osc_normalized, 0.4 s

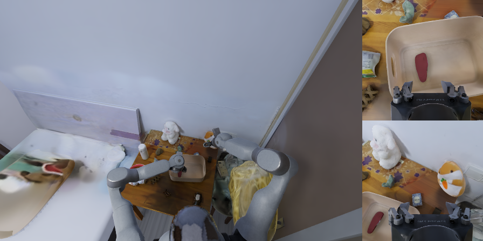R 647 -220 318, 53 11 -84, 19 -98 -1, 80. L 535 15 146, 29 -8 -95, -28 -96 0, 65. Camera -63 31 1343, 69 -4 -72, -8 -100 -2

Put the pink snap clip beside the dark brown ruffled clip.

[0.000, 0.000, 0.000, 0.000, 0.000, 0.000, -0.57, 0.142, 0.012, -0.253, -0.010, -0.022, 0.036, -0.30]
